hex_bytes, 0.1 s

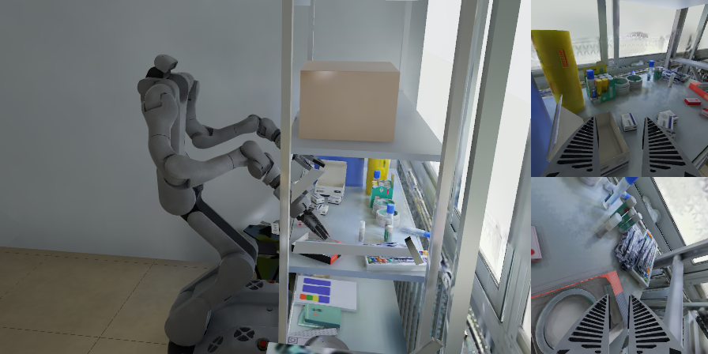R 214 756 1482, 68 66 -33, 35 -68 -65, 31. L 236 691 2029, 71 41 -57, -63 0 -78, 78. Base. Camera 828, 0 34 94, 100 0 0

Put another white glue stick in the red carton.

83C85D7A07F484686E9E080080080080080080055D800800800
